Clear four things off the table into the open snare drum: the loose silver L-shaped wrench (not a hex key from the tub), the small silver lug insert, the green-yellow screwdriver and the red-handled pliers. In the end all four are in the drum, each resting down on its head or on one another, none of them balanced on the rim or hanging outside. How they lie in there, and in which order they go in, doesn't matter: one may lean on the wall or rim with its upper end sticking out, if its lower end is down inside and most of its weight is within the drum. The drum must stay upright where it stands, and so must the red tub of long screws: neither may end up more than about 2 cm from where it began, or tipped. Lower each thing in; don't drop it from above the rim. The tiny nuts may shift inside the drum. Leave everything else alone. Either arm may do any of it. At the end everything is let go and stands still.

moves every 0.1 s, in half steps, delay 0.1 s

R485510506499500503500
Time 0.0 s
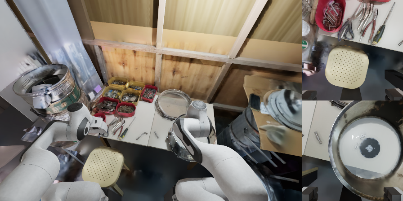C550 R566705354502600500600498503078e568620239 L415707348500600499600500503079e416621233

R468520512
R438540524
R421550530
R404562537501508502500
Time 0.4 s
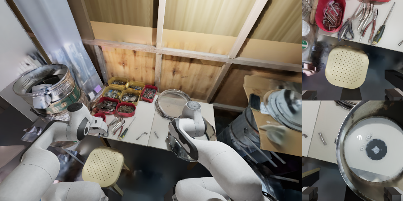C550 R557711357501600500600499504078e568618246 L415707348500600499600500503078e416621233

R400566541501516502500
R396570543500526500460
R396570543500538500460
R398570542500546500472
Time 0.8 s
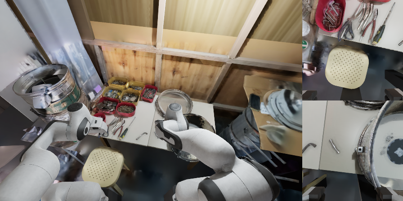C550 R536725365500600500599500487050e564614266 L415707348500600499600500503078e416621233

R400572541500548500494
R401574540500548500508
R404576541500550500500
R406580540499548498500
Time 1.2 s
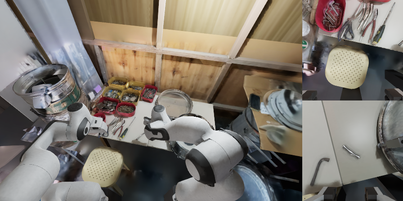C550 R515741372499600500588500452033e558617291 L415707348500600499600500503078e416621233

R405582539501544497500
R417580535502534499500
R430578530502526499500
R452570525502514499500
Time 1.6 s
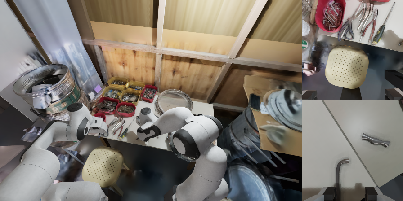C550 R496758379500600500570500428033e551628313 L415707348500600499600500503078e416621233

R463562520
R481546510
R492534506
R498516505
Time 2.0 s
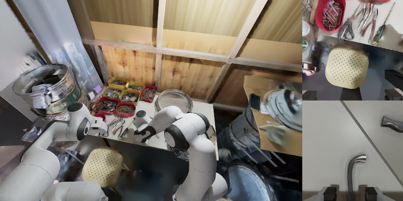C550 R490770382500600500567500426033e545636322 L415707348500600499600500503078e416621233

R499506503
hold
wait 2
R500514500
R498528501500498500500
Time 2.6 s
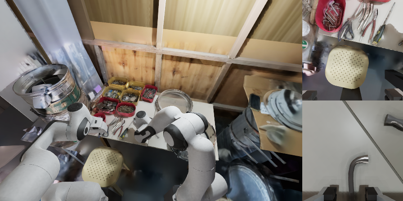C550 R490771382500600500567500426033e544638323 L415707348500600499600500503078e416621233

R496538502
R497536504
R499522503
R498514501
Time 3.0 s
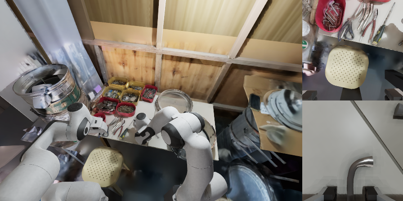C550 R489778382500600500568500426033e542641326 L415707348500600499600500503078e416621233

R498506501500498500467
R499504503500498500467
R499502503500500500484
R501502502500500500491
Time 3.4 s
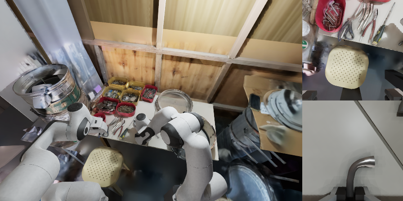C550 R489779382500600500568500427009e542642326 L415707348500600499600500503079e416621233

R500502500500500500491
R500502500500500500491
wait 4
R500480500
R500458500
R513418495
R526394489
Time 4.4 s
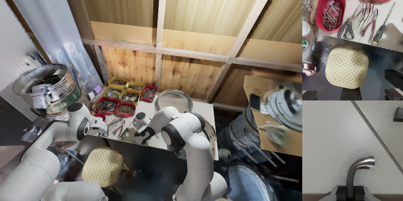C550 R489774383500600501568500427009e543639324 L415707348500600499600500503079e416621233

R555388480497492499491
R570392474497486499491
R585402469498482501491
R589406467499478503491
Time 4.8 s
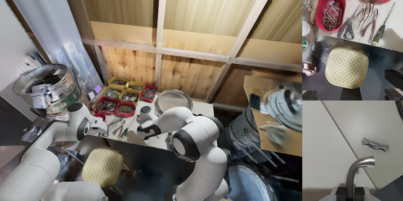C550 R501751380501600500573499432009e553625308 L415707348500600499600500503079e416621233

R596416463498476501491
R600422463498474501491
R607434462498472501491
R610444460499472503491
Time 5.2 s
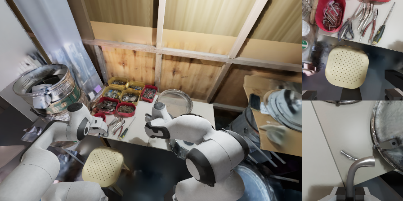C550 R522734373501600500585499448009e560616285 L415707348500600499600500503079e416621233

R619458460500472500491
R621468459500470500491
R623484458498470501491
R623494458498472501491
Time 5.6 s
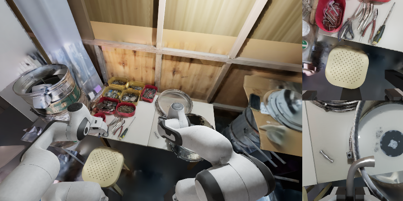C550 R547726366501600500595499468009e564614266 L415707348500600499600500503079e416621233

R623508458500472500491
R621516459501474502491
R614540463501478502491
R608558466500480500491
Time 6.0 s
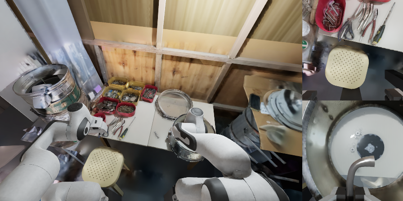C550 R576730357500600499599500489009e568614261 L415707348500600499600500503079e416621233

R576590476502486499491
R549608486502492499491
R520612494
R511602499
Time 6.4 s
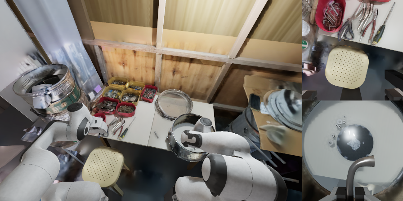C550 R587748353500600499600500496009e571614274 L415707348500600499600500503079e416621233

R504584503
R501576502
R499560503
R499550503
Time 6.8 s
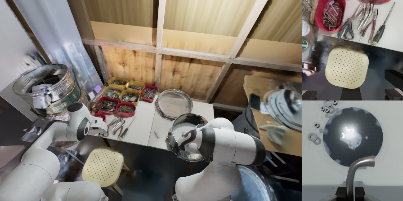C550 R588766353501600499600499496009e573619298 L415707348500600499600500503079e416621233

R498536501
R500528500
R500512500501500502517
R498500501501500502517
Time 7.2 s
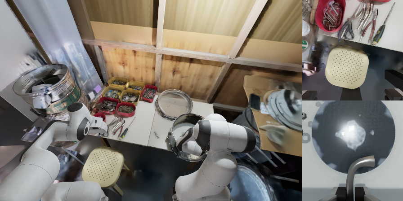C550 R588774353501600500600499496010e575623309 L415707348500600499600500503079e416621233

R500496500500500500516
hold
hold
hold
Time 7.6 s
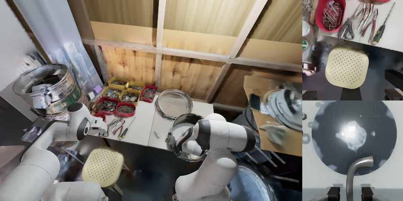C550 R588774353501600500600499497025e575624309 L415707348500600499600500503079e416621233

hold
hold
hold
hold
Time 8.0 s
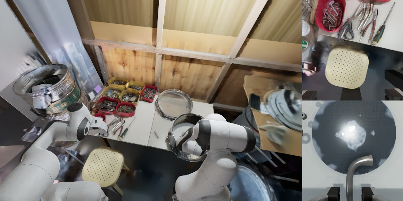C550 R588774353500600500600499496025e575623307 L415707348500600499600500503079e416621233

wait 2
R500476500
R500454500
R498414501
R499394498
R494372501
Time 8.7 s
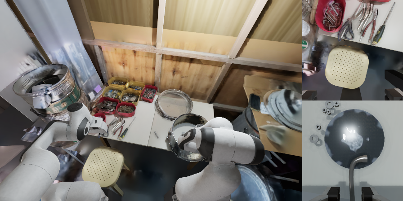C550 R588762353500600500600500497025e573618293 L415707348500600499600500503079e416621233

R489366501498498501500
R456378516498492501513
R431396527498486501513
R398432542497482499507
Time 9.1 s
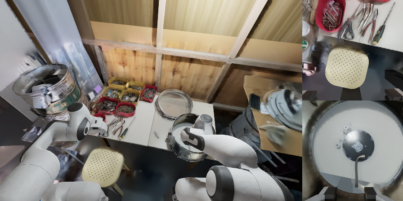C550 R582734355500600500600500502035e571614262 L415707348500600499600500503079e416621233

R387454548500482500500e485498515
R378478552500480500500
R377488553498478501500
R377502558498478501500
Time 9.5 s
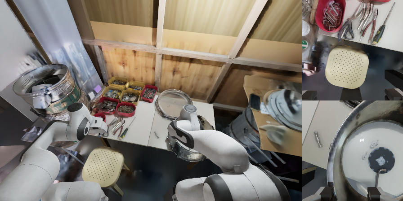C550 R557725365500600500598500518039e569614263 L415707348500600499600500503079e416621233

R379510557500476500500
R383534552500478500500
R387552552500480500500
R409586546500480500500
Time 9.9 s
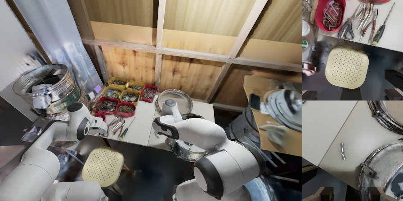C550 R531729375500600500593500535039e563615281 L415707348500600499600500503079e416621233

R428608540500482500500
R463620524500488500500
R484618517502490499500
R505596509
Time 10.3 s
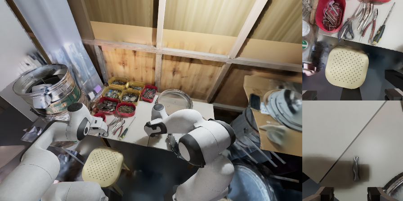C550 R518752381500600499588501547039e556622304 L415707348500600499600500503079e416621233

R512582505
R514554504
R509542504
R502520504
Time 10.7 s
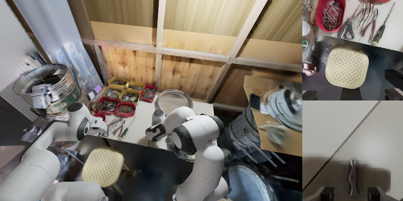C550 R520767382500600500588500548039e553628315 L415707348500600499600500503079e416621233

R499506503
hold
hold
hold
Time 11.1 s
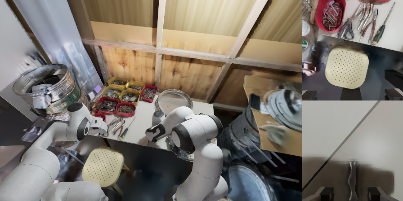C550 R520768382500600500588500548039e553630317 L415707348500600499600500503079e416621233

hold
R500514500
R500524500
R499536503
R500538504
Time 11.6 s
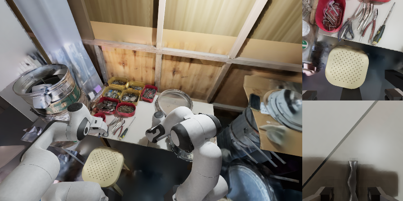C550 R521772381500600500588500548039e552631318 L415707348500600499600500503079e416621233

R499532503
R499526503
R499516503
R499512503
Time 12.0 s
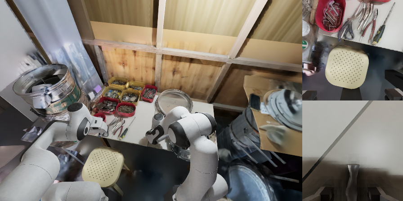C550 R521778382500600500588500548039e550635323 L415707348500600499600500503079e416621233

R499506503500500500461
R499502503500500500461
R499500503500500500478
R500500500500500500487
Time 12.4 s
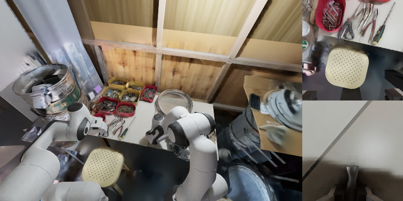C550 R521779382500600500588500548013e550635323 L415707348500600499600500503079e416621233

R500500500500500500487
R500500500500500500487
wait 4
R500478500
R500454500
R502410499
R503386496
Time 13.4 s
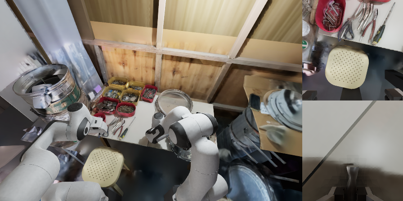C550 R520772382501600500588499548013e551632319 L415707348500600499600500503079e416621233

R506368495498488501490
R508364494498476501490
R525368491498470501490
R540374490498468501490
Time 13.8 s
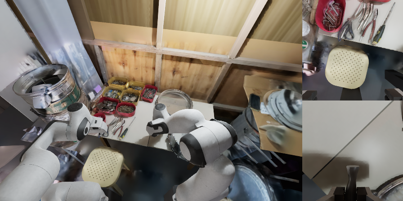C550 R522745382501600501581499558013e558620299 L415707348500600499600500503079e416621233

R585412485498464501490
R617446482499460503490
R640480479499460503490
R634488480499458503490
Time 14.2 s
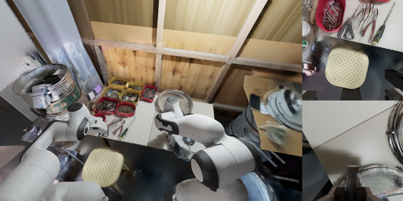C550 R542728380501600500562499579013e564615282 L415707348500600499600500503079e416621233

R629492480498458501490
R635496481500458500490
R635504481501458502490
R632508480501462502490
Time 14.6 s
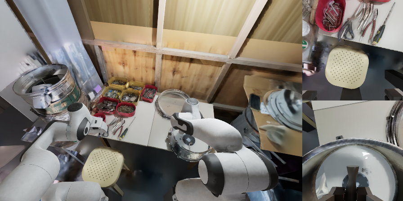C550 R571726376500600500533500594013e569614275 L415707348500600499600500503079e416621233

R628526482501466502490
R628540485500468500490
R598580489500474500490
R571606494500480500490
